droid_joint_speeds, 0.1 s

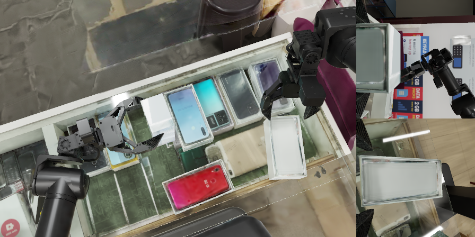R joints -75 -54 103 -55 -11 -74 84, 319 -358 64, -48 15 -86, 31 95 0, 95. L joints -26 26 -40 -70 34 -16 -65, 436 -34 129, 1 -100 0, -100 -1 0, 88. Camera 164 21 1052, 26 -9 -96, -34 -94 0

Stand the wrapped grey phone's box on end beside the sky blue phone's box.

[-0.01, 0.00, 0.03, 0.00, -0.01, 0.01, -0.01, 0.00, 0.00, 0.03, 0.03, -0.02, 0.01, -0.01, 0.01, 0.18]
